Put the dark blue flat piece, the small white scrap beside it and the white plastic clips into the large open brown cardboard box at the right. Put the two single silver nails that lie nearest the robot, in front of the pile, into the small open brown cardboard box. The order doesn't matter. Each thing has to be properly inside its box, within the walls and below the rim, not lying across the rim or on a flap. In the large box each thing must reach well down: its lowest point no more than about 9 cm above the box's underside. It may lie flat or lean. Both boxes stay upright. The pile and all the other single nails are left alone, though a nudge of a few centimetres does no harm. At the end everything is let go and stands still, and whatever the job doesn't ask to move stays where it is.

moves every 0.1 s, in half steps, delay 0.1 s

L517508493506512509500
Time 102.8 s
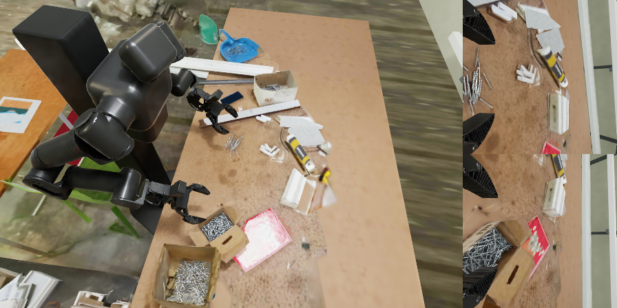C558 R477745343583555494490503400106e345677355 L504747451576557469461503408105e382679498

L536514486511522518500
L559504487513526517500
L562504484515526517500e637566551
L566506485517526518491e656562542
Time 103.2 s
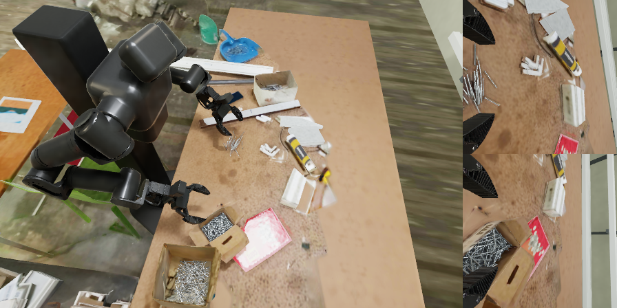C558 R477745343583555494490503400106e345677355 L509751449561570464447502415105e397689504

L566508483519526518491
L569510478520522520492
L568514476522520521500
L574512474522514521500
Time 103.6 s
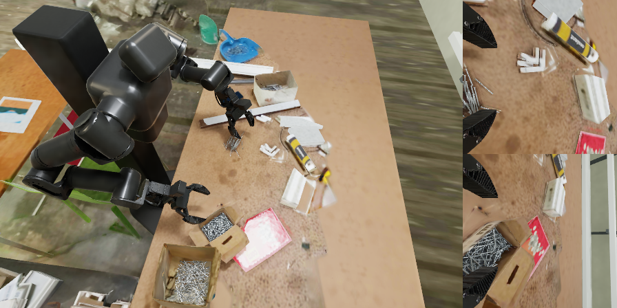C558 R477745343583555494490503400106e345677355 L520755446542584466433504426097e430698508

L572514477523510523500
L572514475523504523500
L578520490530496527500e710408480
L589522491533490533500e707406439
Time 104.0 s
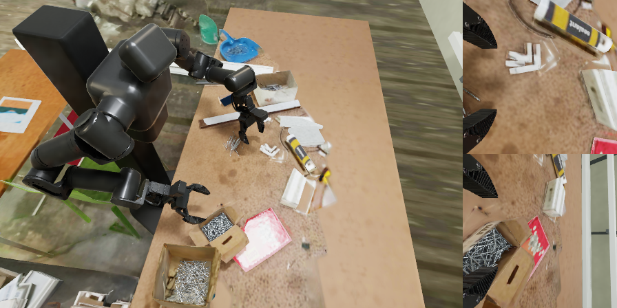C558 R477745343583555494490503400106e345677355 L530760440527593475428502431096e462695504

L594520496534484534500e689406409
L578504504524486521500e624426430
L558504499516488514500e580448433
L538518496515488517500
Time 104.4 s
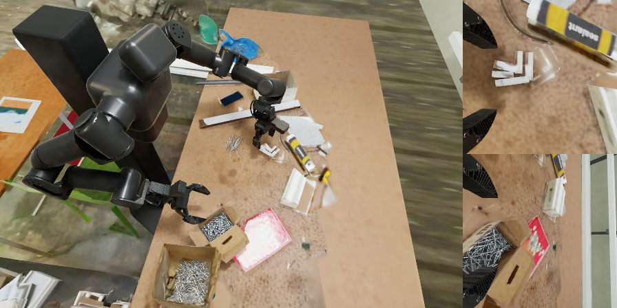C558 R477745343583555494490503400106e345677355 L543764438511599492433501426096e489682492

L530516490510490516500
L523510494507494511500
L520508499505496505500
L517508495e524468481
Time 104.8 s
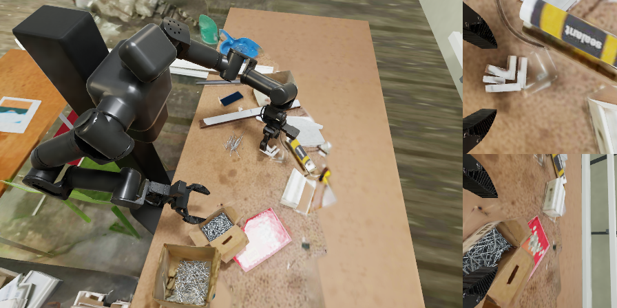C558 R477745343583555494490503400106e345677355 L548767437501600499437500422096e498676480

L515508496e522468488
L517508508
L514508505502500501500
L512508497
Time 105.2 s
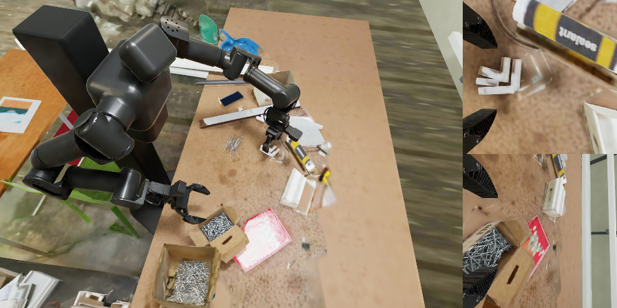C558 R477745343583555494490503400106e345677355 L551769436500600499438499422096e502671476

L514506496
L506504500
Le507488496
Le506488498
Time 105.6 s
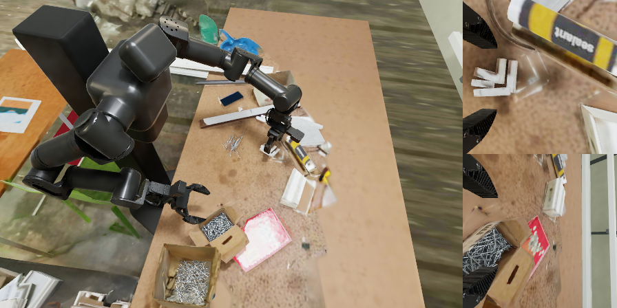C558 R477745343583555494490503400106e345677355 L552770435500600499438499422096e502670474

L504500507
L501500504
hold
hold
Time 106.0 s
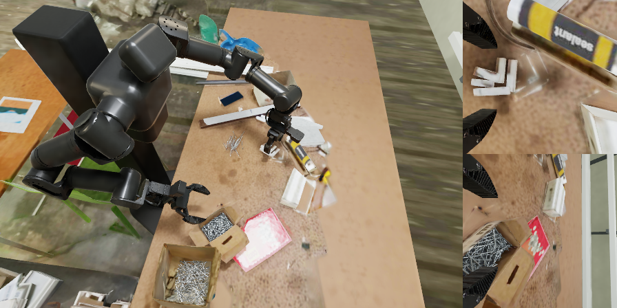C558 R477745343583555494490503400106e345677355 L552770435500600499437500422096e503669473

L506522500502498499500
L512544499
L506550498
L501546502
L499526502501500502460
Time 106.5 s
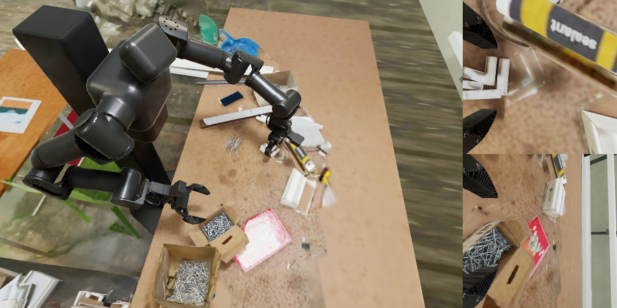C558 R477745343583555494490503400106e345677355 L554777435500600500438500421096e503670468

L496510501501500502460
L502500501502500499460
L502500499500500500460
L499500498500500500460
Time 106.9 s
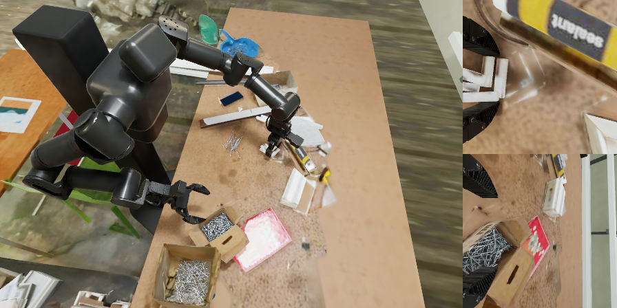C558 R477745343583555494490503400106e345677355 L554779435500600500438500421074e502670466

L500500500499500498460
L499474498
L498448501
L505416495
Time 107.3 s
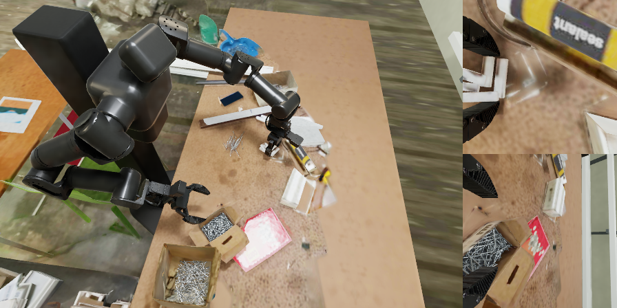C558 R477745343583555494490503400106e345677355 L553776436500600501438501421074e503670468

L506398492
L508434492
L505478495e508484506
Le504490501
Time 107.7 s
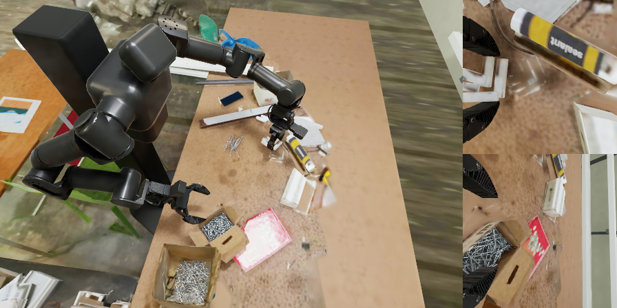C558 R477745343583555494490503400106e345677355 L554762434500600499438500421074e504666474

L504500507
L503500503
hold
hold
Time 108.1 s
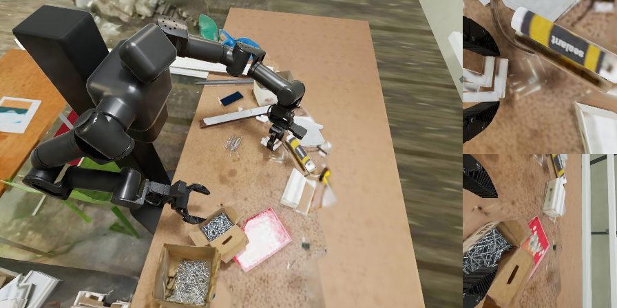C558 R477745343583555494490503400106e345677355 L554762435500600500438500421074e504666475

L485498475500490500490
L470498450500478500490
L462502442497480503490
L462504444497480503490
L461502440499476502490e484530496
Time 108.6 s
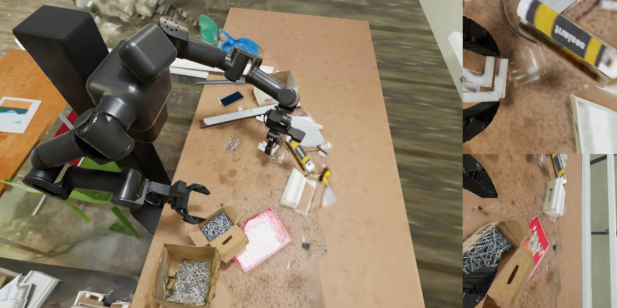C558 R477745343583555494490503400106e345677355 L549761426501600501450502413074e502671473

L457504437499478502490e484528500
L459504445500480500490
L455502439500478500490
L457500437499478502490
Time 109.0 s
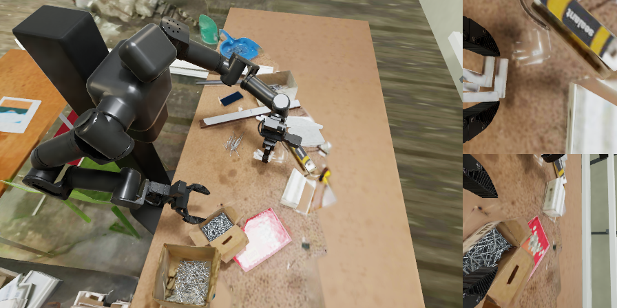C558 R477745343583555494490503400106e345677355 L542761415501600501465501406074e499677472

L456502435497478503490
L458504436498478501490
L457504437498480501490e489514490
L457512439498478501490e494508487
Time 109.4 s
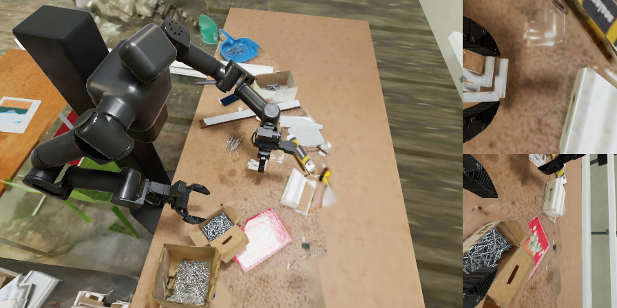C558 R477745343583555494490503400106e345677355 L534762403500600500481500402074e494683469

L463522446502478499490
L459528447501480502490
L463536454499482502490
L473542468500486500490e495504481
